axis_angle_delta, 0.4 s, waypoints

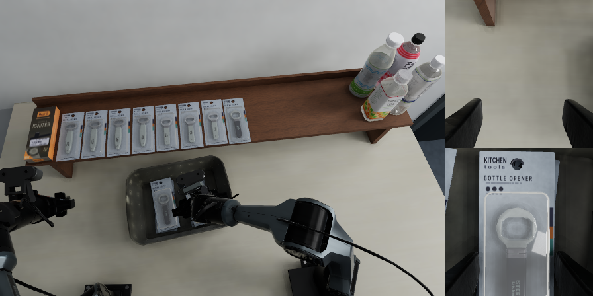R 254 35 36, 35 8 -93, 22 -97 0, 66. L 241 393 203, 44 1 -90, 2 -100 0, 66. Camera -3 9 902, 45 -7 -89, -11 -99 2

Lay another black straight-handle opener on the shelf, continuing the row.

right position: 0.3 0.0 0.0; rotation: 0.73 -0.11 -0.67 1.0; gripper: 6.7
left position: 0.1 0.0 0.1; rotation: 0.86 0.36 -0.35 0.4; gripper: 6.7
